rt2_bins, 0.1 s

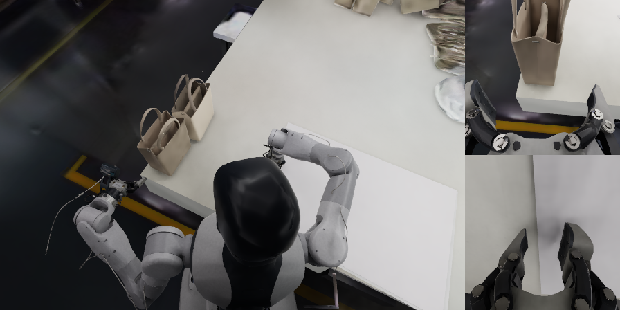R 479 -189 18, 0 0 -100, -41 -91 0, 41. L 353 440 264, 88 -38 -28, -39 -92 2, 126. Camera -144 36 1285, 48 -1 -88, -4 -100 -1

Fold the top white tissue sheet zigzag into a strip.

0 128 128 127 128 128 128 174 128 128 128 128 128 128 0
